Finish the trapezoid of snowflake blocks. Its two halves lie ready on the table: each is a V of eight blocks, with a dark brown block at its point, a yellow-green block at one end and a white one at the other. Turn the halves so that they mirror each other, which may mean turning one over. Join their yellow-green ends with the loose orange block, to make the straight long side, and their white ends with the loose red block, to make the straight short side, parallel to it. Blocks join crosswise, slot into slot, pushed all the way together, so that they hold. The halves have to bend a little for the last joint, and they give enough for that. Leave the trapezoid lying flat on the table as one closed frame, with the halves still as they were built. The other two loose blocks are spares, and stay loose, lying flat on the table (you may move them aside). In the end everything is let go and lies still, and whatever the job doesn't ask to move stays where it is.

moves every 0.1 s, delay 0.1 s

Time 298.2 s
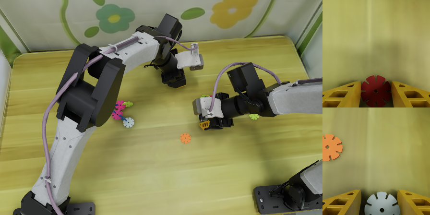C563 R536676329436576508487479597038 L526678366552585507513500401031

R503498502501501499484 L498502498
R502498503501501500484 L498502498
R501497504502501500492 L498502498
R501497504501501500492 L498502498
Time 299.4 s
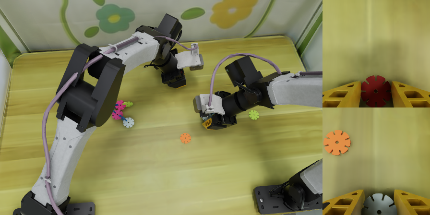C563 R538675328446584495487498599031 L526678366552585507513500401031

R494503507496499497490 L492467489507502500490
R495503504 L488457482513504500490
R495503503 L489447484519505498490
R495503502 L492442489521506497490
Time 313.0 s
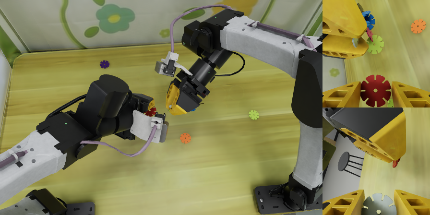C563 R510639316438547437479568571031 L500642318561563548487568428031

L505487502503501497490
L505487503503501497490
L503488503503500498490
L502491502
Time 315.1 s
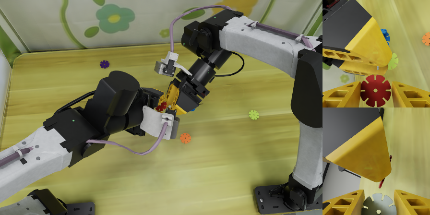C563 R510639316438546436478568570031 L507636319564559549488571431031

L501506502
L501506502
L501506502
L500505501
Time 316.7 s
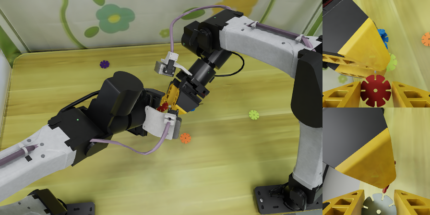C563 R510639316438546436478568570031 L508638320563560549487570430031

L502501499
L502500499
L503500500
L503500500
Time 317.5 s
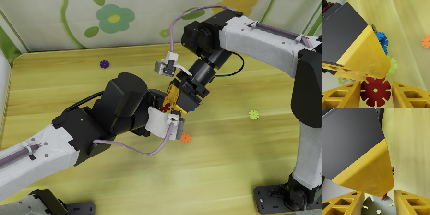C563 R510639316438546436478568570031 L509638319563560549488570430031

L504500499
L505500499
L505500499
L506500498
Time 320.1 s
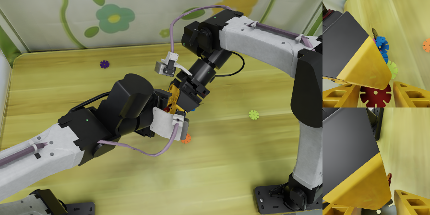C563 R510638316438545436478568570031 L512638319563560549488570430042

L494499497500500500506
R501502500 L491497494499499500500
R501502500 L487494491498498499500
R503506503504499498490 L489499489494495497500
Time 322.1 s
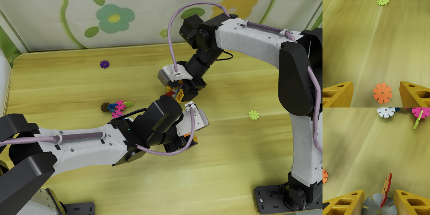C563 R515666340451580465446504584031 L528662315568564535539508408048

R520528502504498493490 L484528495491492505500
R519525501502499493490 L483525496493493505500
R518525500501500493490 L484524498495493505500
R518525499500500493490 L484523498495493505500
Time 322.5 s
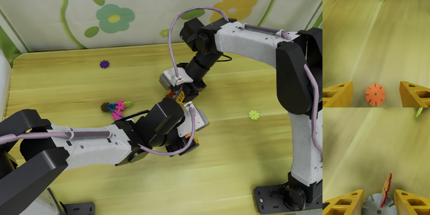C563 R516670342452581467444500583031 L529664314568565533543501410048

R518525499500500494490 L483524497495494506500
R518522499500500494490 L482522498496494507500
R518521498499501494490 L482520499497495507500
R517521498499501493490 L482519499498495507500
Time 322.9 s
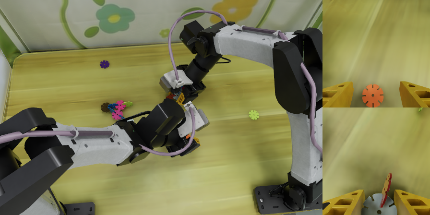C563 R516672342452582468443499582031 L529665314568566532544499410048

R517520497499501493490 L482519499499496507500
R517518497498501493490 L482518499499496507500
R517516497498501494490 L482517499499496506500
R516515497498501494490 L486512501499496505500
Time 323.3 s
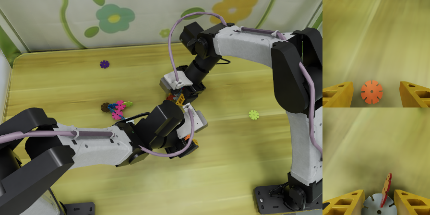C563 R516674342453582468443499582031 L527668312566568532544498410048

R516514497499502494490 L491507503500497503500
R516514497499502494490 L496503503
R514511498499501495490 L497502501
R508506501500501497490 L499501501
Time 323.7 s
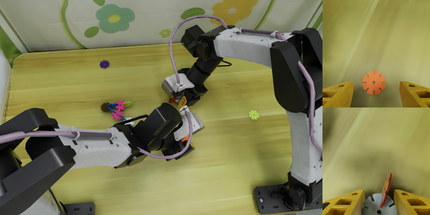C563 R519676342455583468444502583031 L525670312563570533546499411048

R504503500
R502503498 L501498501
R501501498 L501498501
L501498501
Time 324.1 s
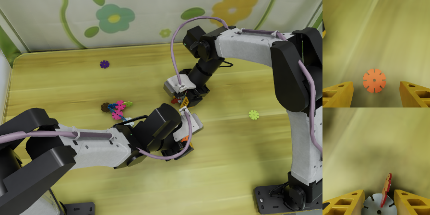C563 R520677342456584468444503583031 L525670312563570533546500411048

hold
hold
hold
hold
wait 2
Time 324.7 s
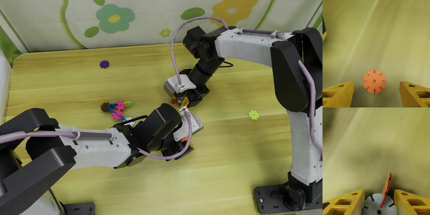C563 R520677341456584468444503583031 L525670312563570533546500411048

R500500500500500500514 L502504503
R500500500500500500510 L505509505
R500496501500500500511 L506518505499499502500
R499491502 L507523505
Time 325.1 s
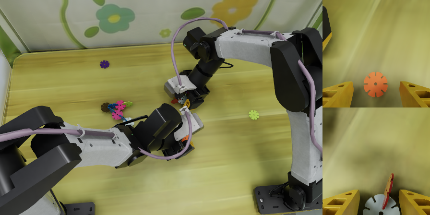C563 R521677341457584467444503583042 L525673313563570533547499412048

R500476504 L507516505
R501462506 L507508505
R497462511504500502500 L506502504
R493457517508500505500 L505501502
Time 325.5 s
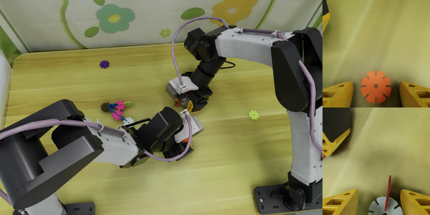C563 R523674339460584462445511583045 L526678314563570533547499412048

R493454514508500505500 L504501502
R494459513498518497500 L503501501
R493466514489536490500 L503501501
R494474512480552483500 L503501501
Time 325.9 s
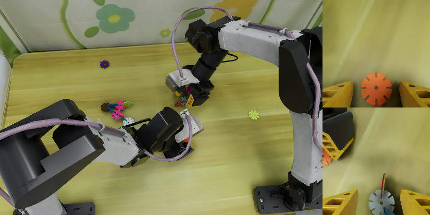C563 R522668340460584464455516588045 L526678314563570533547499412048

R495477510474560480500 L503501501
R495478510472565478500 L502501500
R494478510471566477500
R494478510471567477500
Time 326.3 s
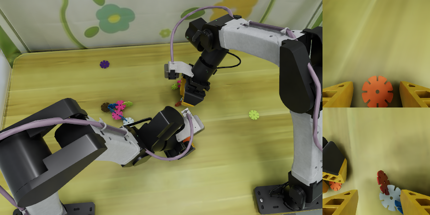C563 R522668340460584463516546587045 L527678315563570534547500412048

R494478510471568477500
R494478510471568477500
R494478510470568477500
R494478510470568477500
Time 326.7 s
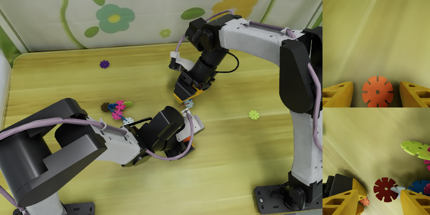C563 R522668340460584463575553540045 L527678315563570533547500412048

R494479510470568477500
R494479510471568477500
R494479510471568477500
R494479510470568477500
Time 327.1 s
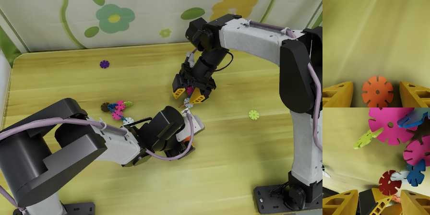C563 R522668340460584463591530470045 L527678315563570533547500412048

R495479509470568477500
R495479510470568477500
R495479509470567477500
R493480517482550486500
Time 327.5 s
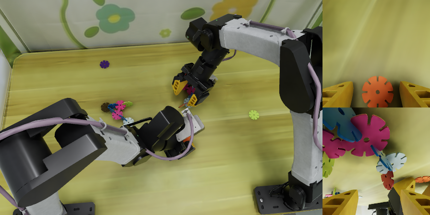C563 R522668340460583463555490417045 L527678315563570533547500412048

R491481524494532494500
R490483532505518501500
R489484535510510503500
R491486533510506503500
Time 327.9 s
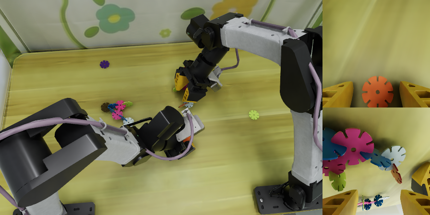C563 R521668346455584470532483407045 L527678315563570533547500412048

R493489529509504503500
R494492526508504502500
R496495520506503501500
R495496518506503501477
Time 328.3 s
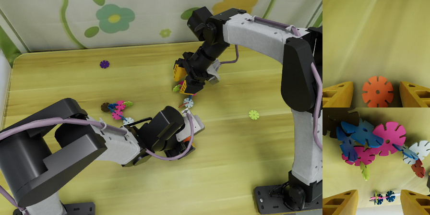C563 R520666351452585476530490405045 L527678315563570533547500412048

R495496519506502501477
R496496519505502501488
R496497519505502501500
R496496520506502501500
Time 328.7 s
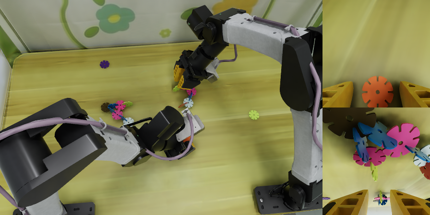C563 R519667354451585479529493405022 L527678315563570533547500412048

R496494517505502501500
R496494514504502501500
R497493513504502501500
R497494512504502501500
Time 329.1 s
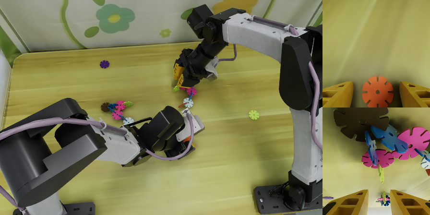C563 R519667355451585481529495404022 L527678315563570533547500412048

R497494511503502500500
R498494510503502500500
R498495509
R499497505
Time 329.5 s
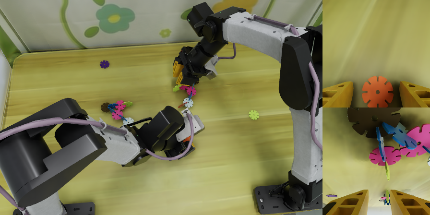C563 R518666357450585483528497404022 L527678315563570533547500412048

R499498504
R499499502
hold
hold
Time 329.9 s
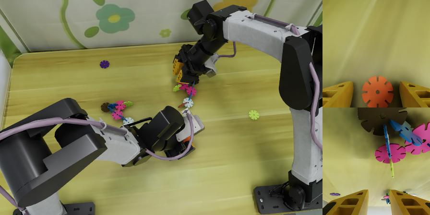C563 R518666358450585484527498404022 L527678315563570533547500412048

hold
L500502500
L500503500
L500503500
L500503500
L500503500
L500503500
L500503500
L499503500
L499503500
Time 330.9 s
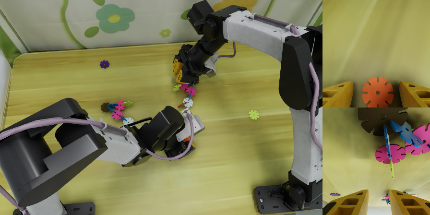C563 R518666358450585484527498404022 L527678315563570534547500412048

L499503499
L499503499
L499503499
L499503499
L499503499
L499503499
L499503499500500500474
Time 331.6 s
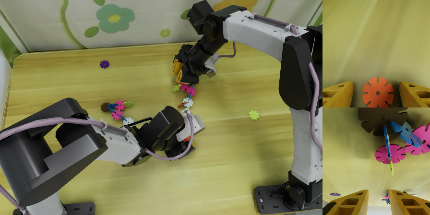C563 R518666358450585484527498404022 L527678315563570534547500412048

L499503499500501500474
L498503499500501501487
L498503498500501501492
L498503497500501501492
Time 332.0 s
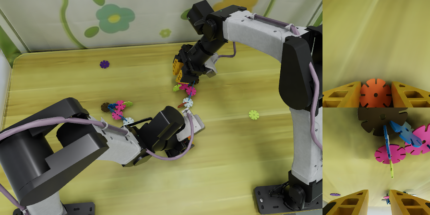C563 R518666358450585484527498404022 L527678315563570534548500412031

L498503498500501501492
L498503498
L498503498
R501501498500497500500 L498503498
R502501497500495500500 L498503498
R502502495500490501500 L498503498
R503501494501486501500 L498503498
R501501495502483503500 L498503498
R501500496503483504500 L498503498
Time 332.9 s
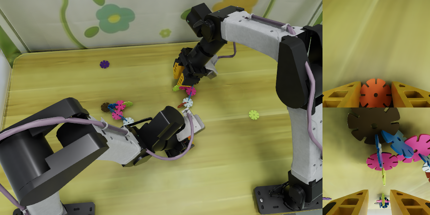C563 R519668355454586478537495407022 L527678315563570534548500412031

R500502498503487504500 L498503498
R499503500503491503500 L498503498
R499503501502494503500 L498503498
R499503501501496503500 L498503498
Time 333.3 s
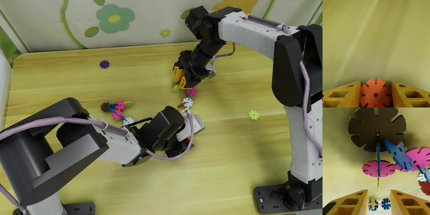C563 R520670354455586474546497411022 L527678315563570534548500412031

R499504500501497502500 L498503497
R499506500500498502500 L498503497
R500505499 L498503498
R500504498 L498503498
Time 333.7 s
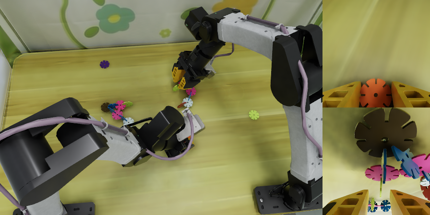C563 R519671355455585474547499412022 L527678315563570534548500412031

R500502498 L498503498
R500501498 L498503498
L498503498
L498503498
L498503498
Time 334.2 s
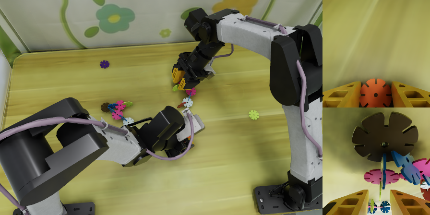C563 R519672355454585474548499412022 L527678315563570534548500412031

L498503498
R501501499 L498503498
R501502499 L498503499
R501501499 L498503499
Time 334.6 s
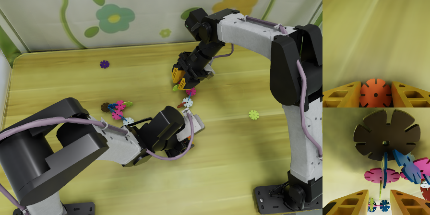C563 R519672355454585473548499412022 L527678315563570534548500412031

L498503498
L498503498
L498503498
R501501499500500500479 L498503498
R501501499500500500479 L498503498
R500500499500500500495 L498503498
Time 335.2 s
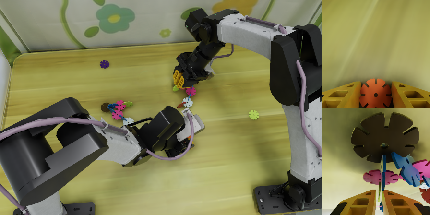C563 R519672354454584473548498412001 L527678315563570534548500412031

L498503498
L498503499
L498503499
L498503498
L498503498
L494502505
L490501511
L483499522
R500499500 L476497533500499500490
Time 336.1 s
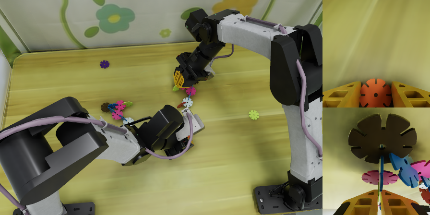C563 R519672354453584473548498412001 L526678317564569533546499411031

L477495536
R500498500 L479493536
R500496500 L480492536
R500495500 L478491539502501499490
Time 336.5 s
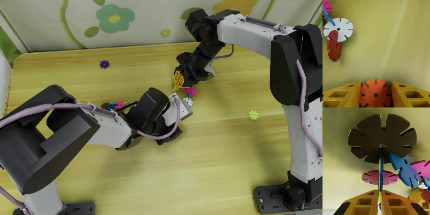C563 R519672354453584473548498412001 L518678328562571533549498413031

R500494500 L484490532503501498490
R500494500 L487489531503501498490
R500493501 L489488531503502497490
R500493501 L488487533503501497490
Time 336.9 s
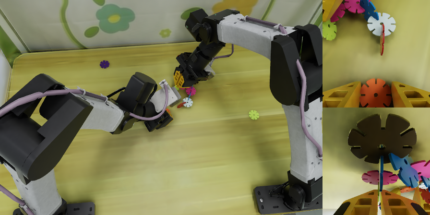C563 R519672354453584473548498412001 L511678338561571534550499413031

R500493501 L490486529503501497490
R499493501 L496486525503502497490
R499493501 L500486523504502497490
R499493501 L502486522504501497490
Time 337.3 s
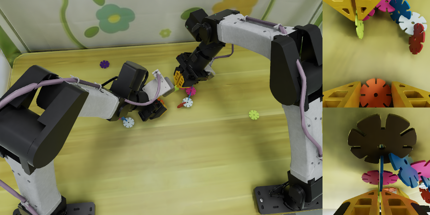C563 R519672354453584473548498412001 L508678344561571534550498413031

R499493502 L502486519504501497490
R499493502 L505486517504501497490
R498493503 L508486515504501497490
R498493503 L510487514504501497490
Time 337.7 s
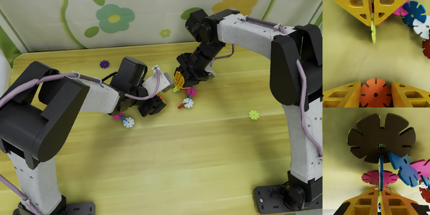C563 R520672354454584472548497412001 L508678347562571534549498413031

R498493504 L510487512503501497490
R498494504 L510487511503501497490
R498494504 L508487510503500497490
R498495503 L507487508503500497490
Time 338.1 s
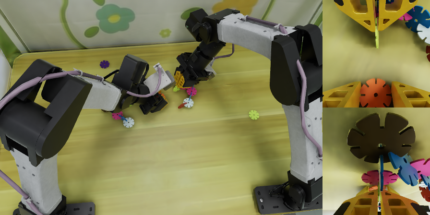C563 R520672354454585473548498412001 L509678349562571534549499413031

R498496502 L506487508503500497490
R499498501 L506487508503500497490
L506488508503500497490
L506488508503500497490
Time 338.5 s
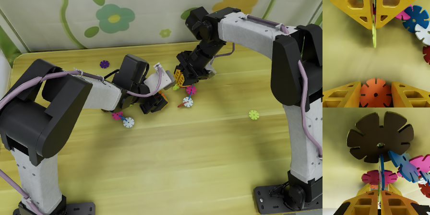C563 R519671355454585474548499412001 L509678349562571534549499413031

L505488507503500497490
L504488506503500498490
L504490504502500498490
L503491503
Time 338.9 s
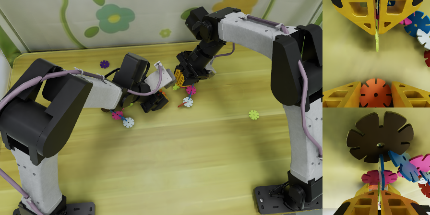C563 R519671355454585474548499412001 L509677350562570535550499413031

L502493502
L501494502
L501494502
L501494501
L502495500
L502495500
L501495501
L501496500
